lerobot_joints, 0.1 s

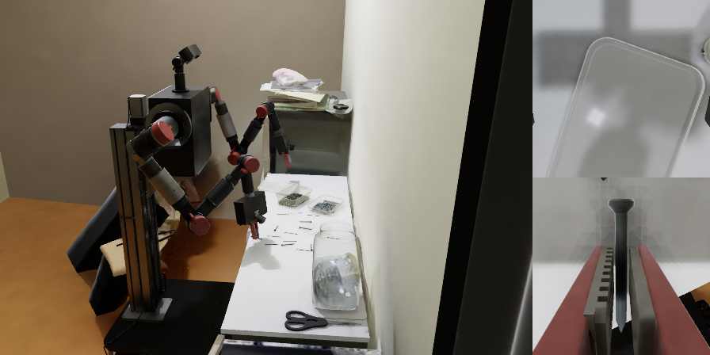R joints 124 -95 -118 -98 4 125 58, 310 -175 33, 15 -8 -99, -47 -88 0, 6. L joints -107 -83 106 -133 -7 129 -22, 401 412 139, 33 1 -94, 2 -100 0, 70. Camera 517 -1775 859, -10 93 -34, 99 10 0
{"right_j1.pos": 123.9, "right_j2.pos": -95.4, "right_j3.pos": -118.2, "right_j4.pos": -97.7, "right_j5.pos": 3.8, "right_j6.pos": 124.8, "right_j7.pos": 57.7, "right_grip.pos": 9, "left_j1.pos": -107.3, "left_j2.pos": -82.9, "left_j3.pos": 105.8, "left_j4.pos": -132.9, "left_j5.pos": -7.2, "left_j6.pos": 128.7, "left_j7.pos": -21.7, "left_grip.pos": 100}

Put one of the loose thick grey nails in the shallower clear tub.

{"right_j1.pos": 124.7, "right_j2.pos": -96.1, "right_j3.pos": -118.2, "right_j4.pos": -95.9, "right_j5.pos": 4.0, "right_j6.pos": 122.7, "right_j7.pos": 56.2, "right_grip.pos": 0, "left_j1.pos": -107.3, "left_j2.pos": -82.9, "left_j3.pos": 105.8, "left_j4.pos": -132.9, "left_j5.pos": -7.2, "left_j6.pos": 128.7, "left_j7.pos": -21.7, "left_grip.pos": 100}
